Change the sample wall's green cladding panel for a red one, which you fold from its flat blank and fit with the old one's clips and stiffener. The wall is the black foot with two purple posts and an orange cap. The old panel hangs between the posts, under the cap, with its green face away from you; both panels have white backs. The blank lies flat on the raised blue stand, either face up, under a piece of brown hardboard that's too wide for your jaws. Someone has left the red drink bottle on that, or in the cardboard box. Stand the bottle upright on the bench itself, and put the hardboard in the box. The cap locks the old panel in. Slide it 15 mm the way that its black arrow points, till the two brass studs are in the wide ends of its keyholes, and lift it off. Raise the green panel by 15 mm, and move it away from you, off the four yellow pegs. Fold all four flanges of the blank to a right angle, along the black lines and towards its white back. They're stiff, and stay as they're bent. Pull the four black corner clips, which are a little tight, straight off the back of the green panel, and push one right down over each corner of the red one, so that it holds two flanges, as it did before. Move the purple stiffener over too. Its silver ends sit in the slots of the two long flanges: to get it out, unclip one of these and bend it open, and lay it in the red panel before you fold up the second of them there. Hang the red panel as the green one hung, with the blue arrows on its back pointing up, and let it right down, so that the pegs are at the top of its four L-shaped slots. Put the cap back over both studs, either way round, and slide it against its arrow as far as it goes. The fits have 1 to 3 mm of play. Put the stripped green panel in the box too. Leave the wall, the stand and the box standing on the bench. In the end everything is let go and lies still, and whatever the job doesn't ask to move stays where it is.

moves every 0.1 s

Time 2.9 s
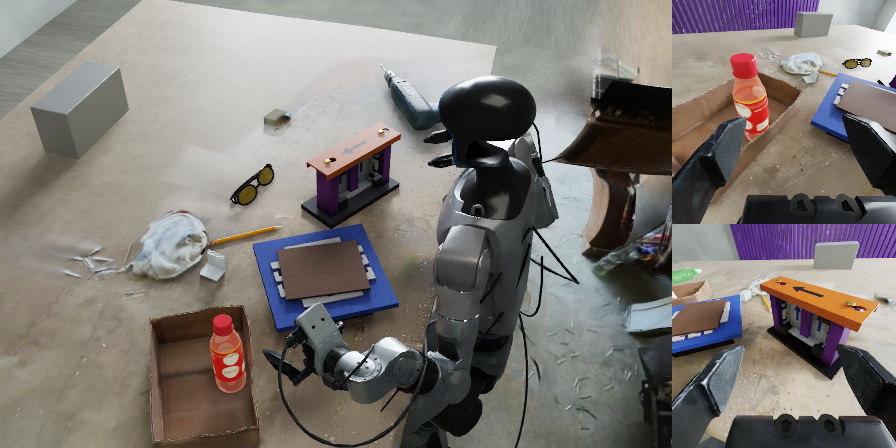C542 R546719560403525498500507600083e600727522 L477724438431526567569496573082e543734424

L490509497499499499500
L479518494497499498500
L470526491495498497500
L467529489494498497500e487494494
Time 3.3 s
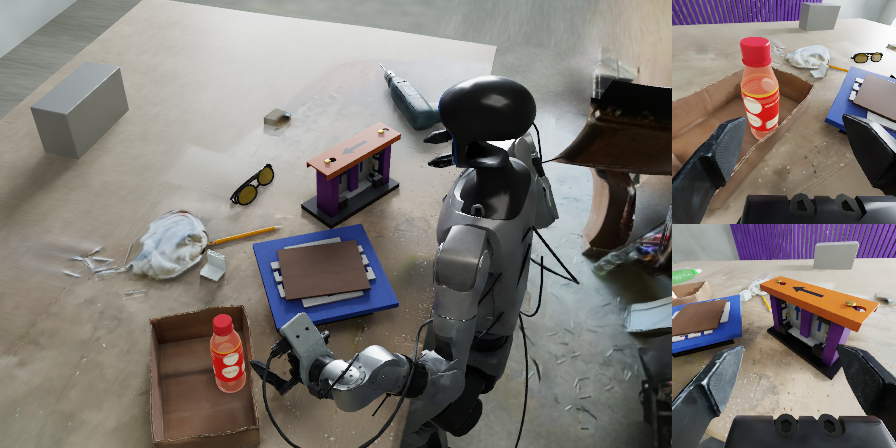C542 R546719560403525498500507600083e600727522 L470731436431530565567495574082e540733423

L472525491495498498500e489494494
L477520493496499499500
L483512498
L485509497498500501500
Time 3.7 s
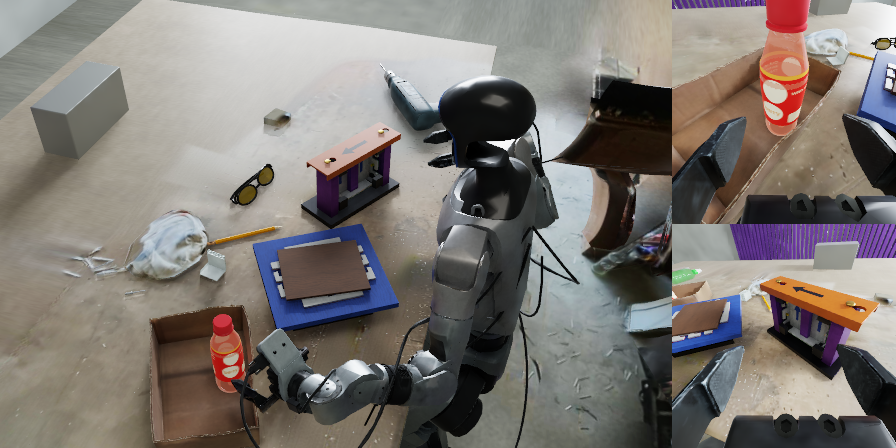C542 R546719560403525498500507600083e600727522 L463739433431535563566496575082e537732422

L490504497
L494500498
L497496499
L497495500
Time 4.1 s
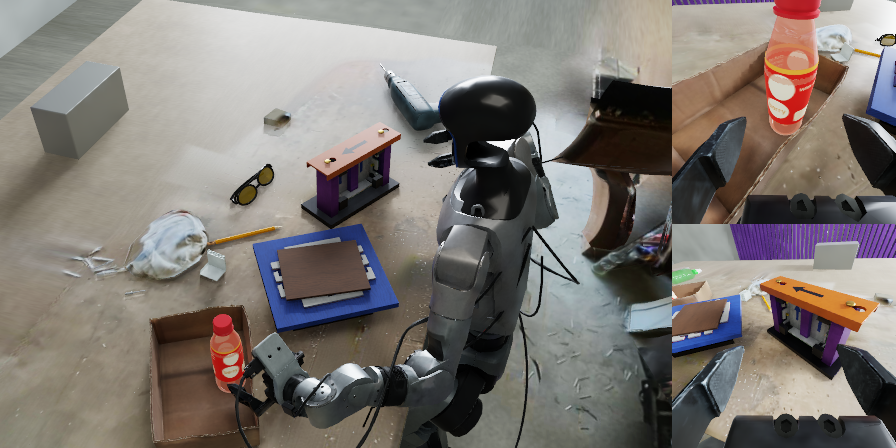C542 R546719560403525498500507600083e600727522 L461741433431536563566496575082e536732422

L498495500
L498495500
L498495500
L498495500
L498495500
L498495500
L498496499
L499498499
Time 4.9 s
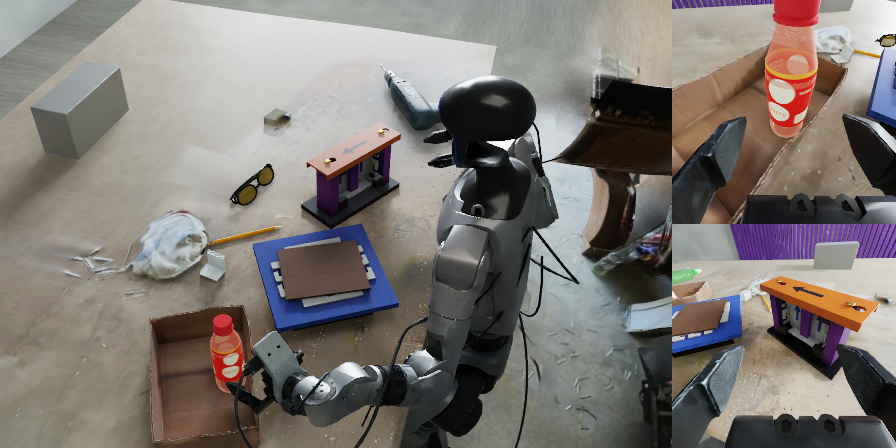C542 R546719560403525498500507600083e600727522 L461740433431535563566497575082e536732422

L499498499
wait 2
L493500505
L486501510
L482504514
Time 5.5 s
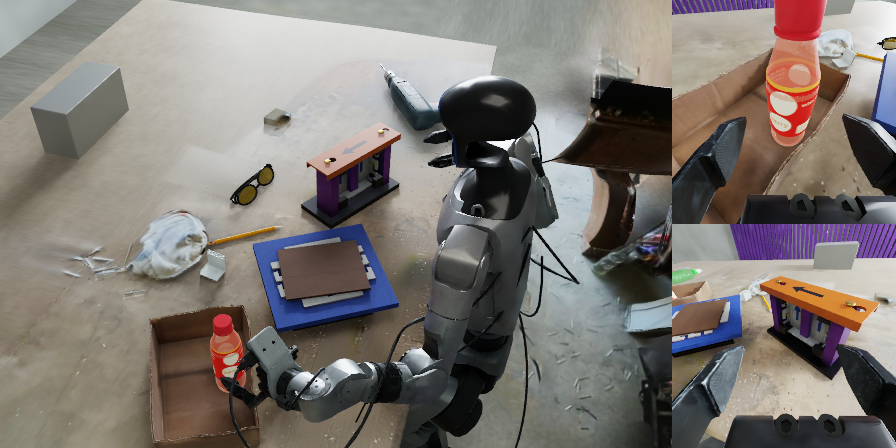C542 R546719560403525498500507600083e600727522 L458739435430534562566498575082e533732423

L482507515
L482506515
L483506514
L486506512
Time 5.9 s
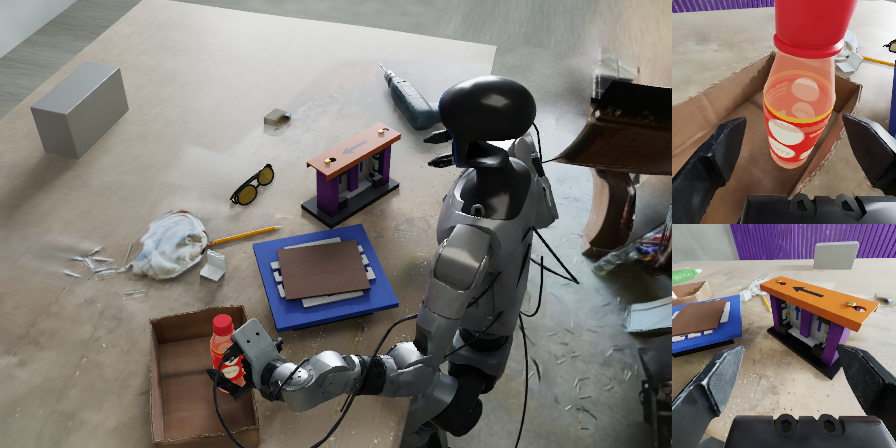C542 R546719560403525498500507600083e600727522 L452740440430535562566498575082e528731426

L488505511
L493503507
L497502504
L499501502500501499460
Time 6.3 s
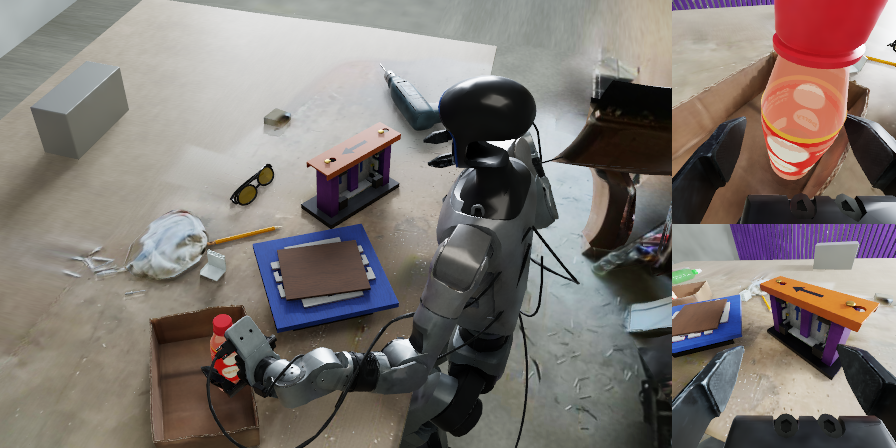C542 R546719560403525498500507600083e600727522 L449741442430536562566498575076e527731427

L499500502500501500460
L499500502500501500462
L499500502500500500481
L499500502500500500485
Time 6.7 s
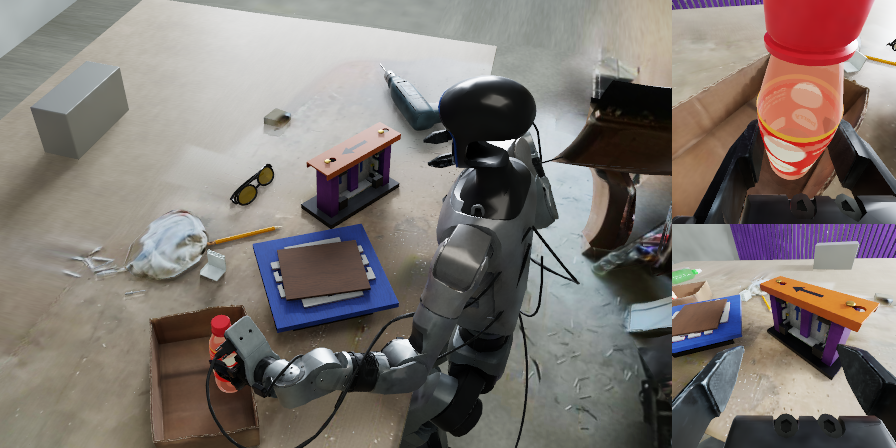C542 R546719560403525498500507600083e600727522 L449741442431536562566498575046e526730427

L499500502500500500485
L499500502500500500485
L499487502
L499473502
L500461502
L499456502
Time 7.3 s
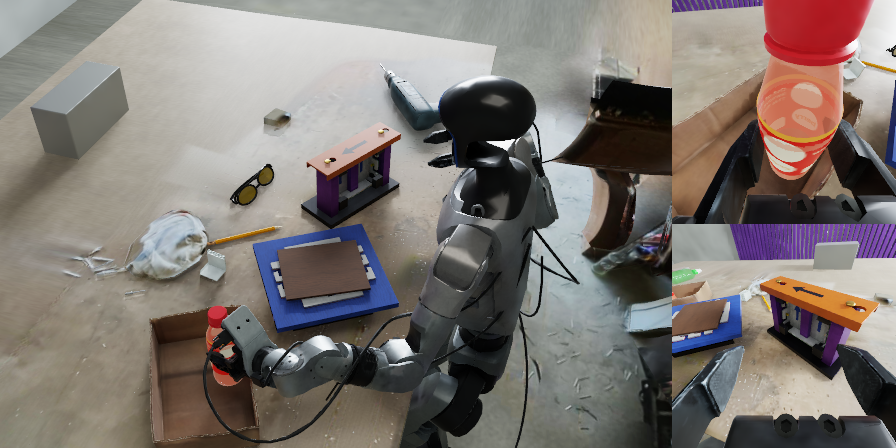C542 R546719560403525498500507600083e600727522 L449734441430537561565498576046e524728425

L500459503
L501462503
L501469504
L501474503
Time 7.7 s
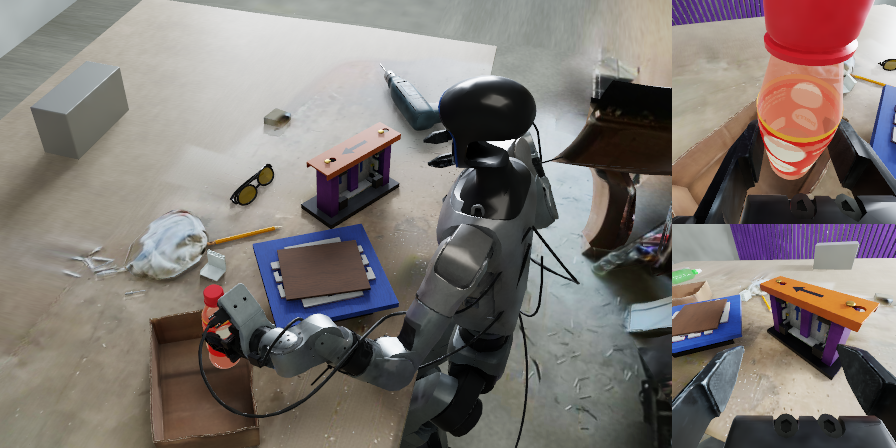C542 R546719560403525498500507600083e600727522 L449722441430537561565498576046e520724423

L501484503
L501490503
L500495503
L500495503
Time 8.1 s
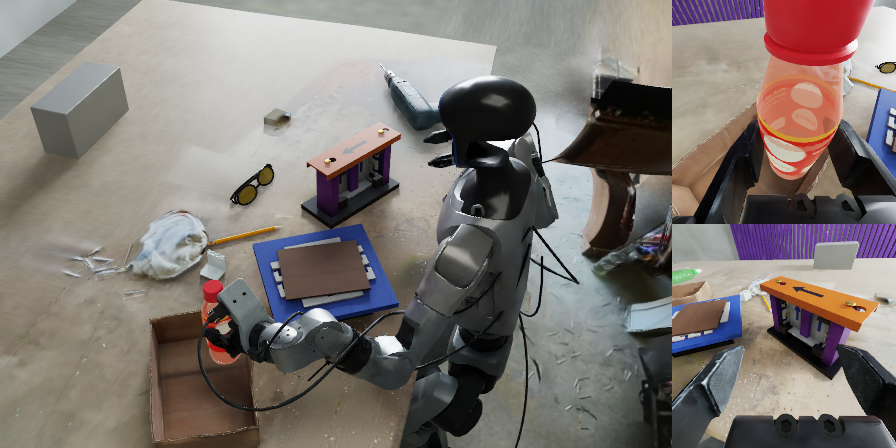C542 R546719560403525498500507600083e600727522 L449721441430538561565498576046e519723423

L500495503
L500494502
L500495502
L500495502
L500495502
L500495502
L500495502
L500495502
L499496501
L499497500
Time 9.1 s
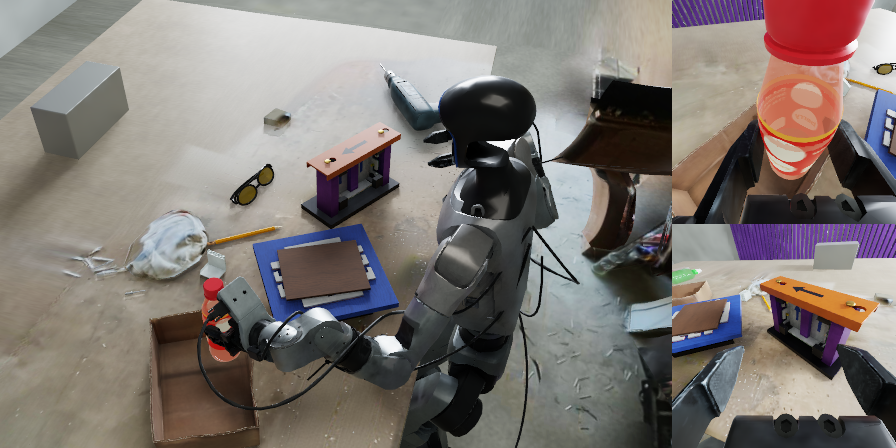C542 R546719560403525498500507600083e600727522 L449720442430537562566498575046e519723423

L500498500
hold
hold
L503495484502498500490
L507491469503496499490
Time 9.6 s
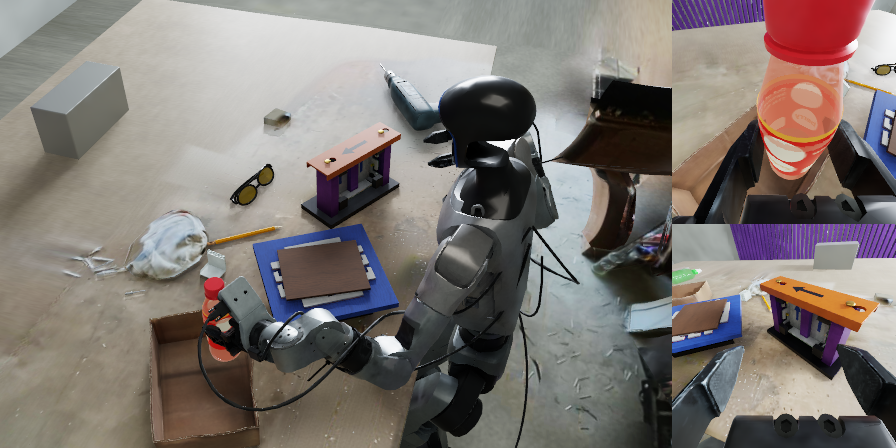C542 R546719560403525498500507600083e600727522 L450718439430536562565498576046e520722421

L510489448503489499490
L512488437503485499490
L514491432502481499490
L514493429501479499490
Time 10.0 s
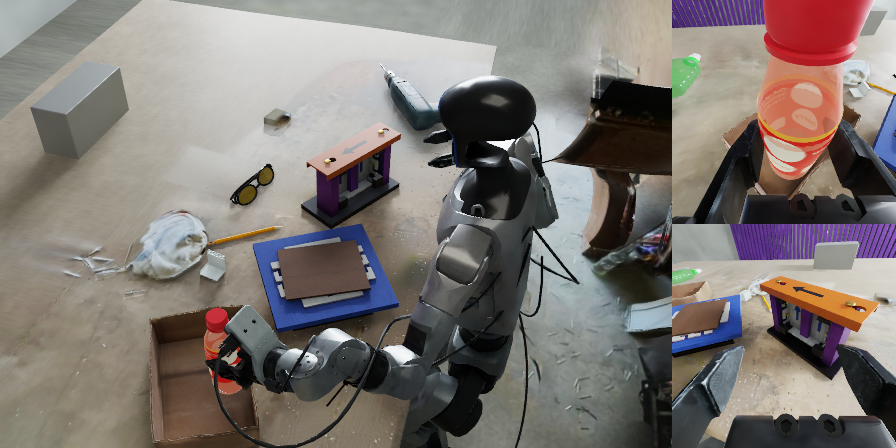C542 R546719560403525498500507600083e600727522 L454715419421535550552496586046e524719415

L514503429501478499490
L512511427499476500490
L509523439498480500490
L507532451498483500490e515510500
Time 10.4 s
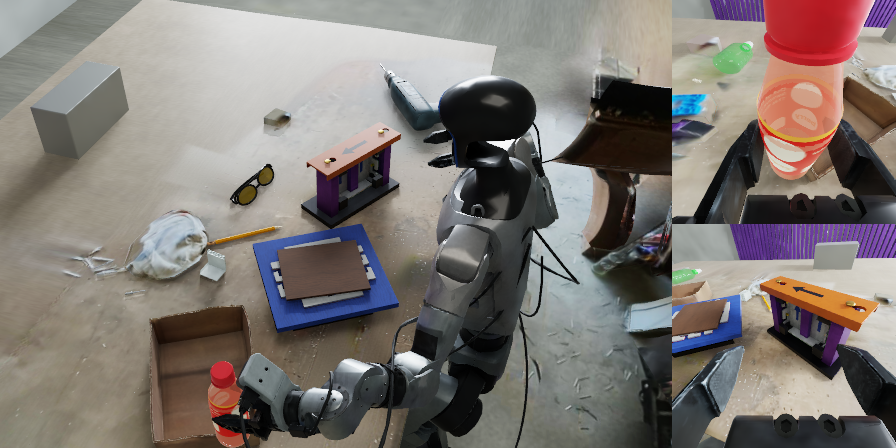C542 R546719560403525498500507600083e600727522 L457719397411535529529496596046e529720412

L504539469498489499490
L501540482499493500490
L499538493499497501490
L500537495
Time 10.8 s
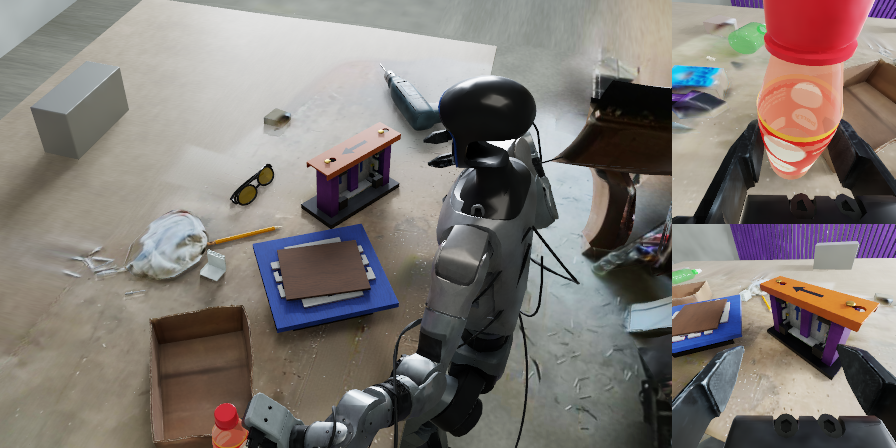C542 R546719560403525498500507600083e600727522 L458733391409536521521496598046e532724415

L501530497
L501524497
L501520498
L501517498
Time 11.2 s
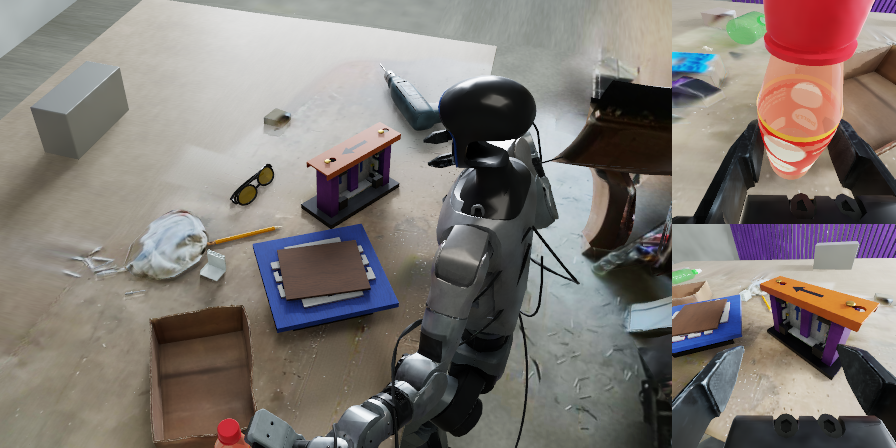C542 R546719560403525498500507600083e600727522 L458741391409535521521497598046e532726417

L501511499
L502507499
L502505499
L502505499
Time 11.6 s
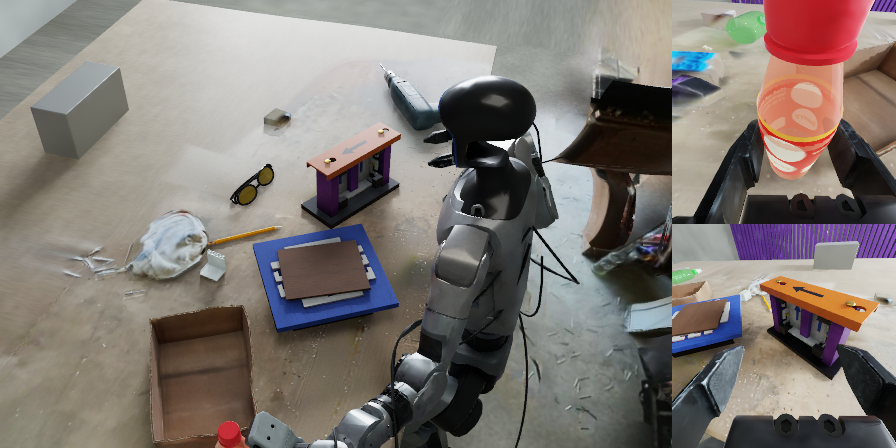C542 R546719560403525498500507600083e600727522 L457742391408534521521498598046e532726417

L502505499
L502505499
L502505499
L502505499
L502504499
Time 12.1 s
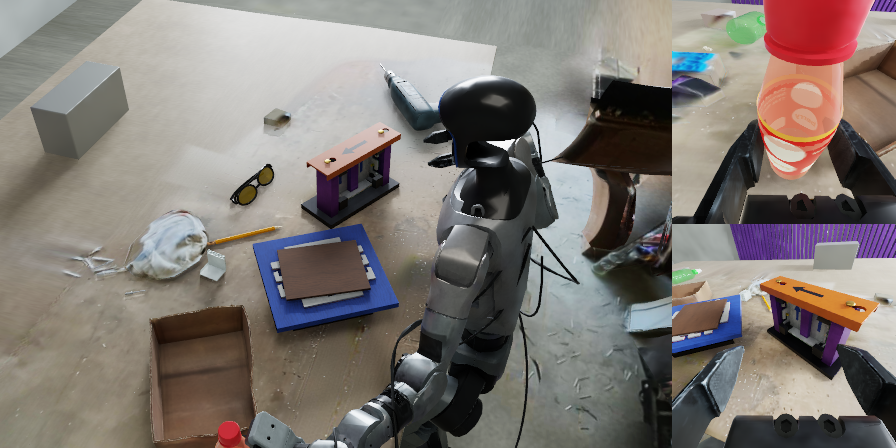C542 R546719560403525498500507600083e600727522 L457742391408534521522498598046e532726417

L502504499
L502504499
L502504499
L502504499
L502504499
L502504499
L502504499
L502503499
L501503500
L501503500
L501503500
L501503500
L501503500
L501502500500499499537
L501502500500499499537
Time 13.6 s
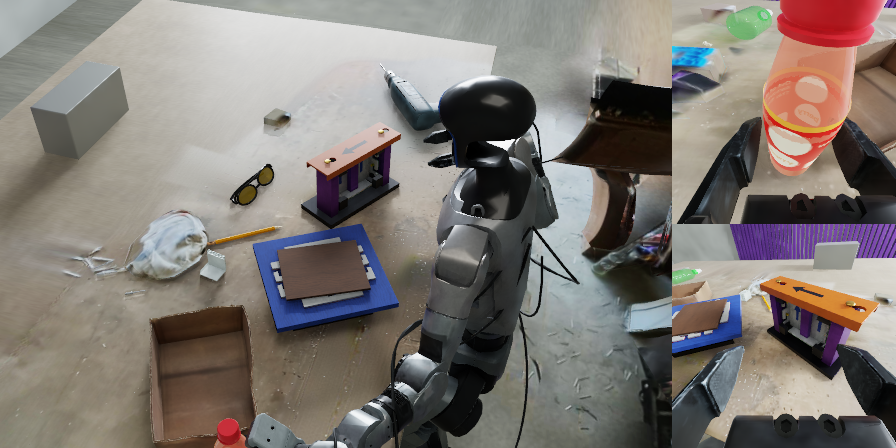C542 R546719560403525498500507600083e600727522 L458744391409537520520497598064e533727417

L500499501500500500528
L498494501499501502509
L498495501
L498494501
L498494501
L510493499
